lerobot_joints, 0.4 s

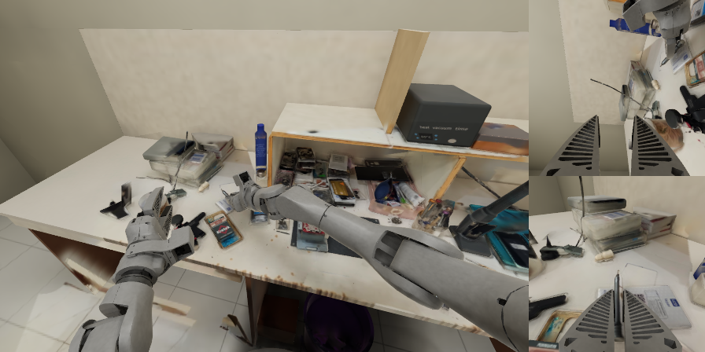R joints -8 -11 -59 -71 46 -31 -11, 705 164 51, 66 51 -55, 61 -79 0, 14. L joints 93 27 11 -145 76 40 -8, 487 302 233, 98 19 -9, -7 -12 -99, 58. Base. Camera 52 25 633, 81 0 -59, 0 -100 0
{"right_j1.pos": -8.0, "right_j2.pos": -10.8, "right_j3.pos": -59.1, "right_j4.pos": -70.8, "right_j5.pos": 46.2, "right_j6.pos": -30.9, "right_j7.pos": -11.1, "right_grip.pos": 12, "left_j1.pos": 92.9, "left_j2.pos": 27.0, "left_j3.pos": 10.8, "left_j4.pos": -144.7, "left_j5.pos": 76.2, "left_j6.pos": 40.0, "left_j7.pos": -8.5, "left_grip.pos": 48, "forward.pos": 0.0, "left.pos": 0.0, "turn_left.pos": 0.0}

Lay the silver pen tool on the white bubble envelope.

{"right_j1.pos": -7.7, "right_j2.pos": -9.3, "right_j3.pos": -59.9, "right_j4.pos": -67.2, "right_j5.pos": 45.2, "right_j6.pos": -29.1, "right_j7.pos": -9.9, "right_grip.pos": 0, "left_j1.pos": 92.9, "left_j2.pos": 27.0, "left_j3.pos": 10.8, "left_j4.pos": -144.7, "left_j5.pos": 76.2, "left_j6.pos": 40.0, "left_j7.pos": -8.5, "left_grip.pos": 49, "forward.pos": -0.2, "left.pos": 0.0, "turn_left.pos": 0.0}
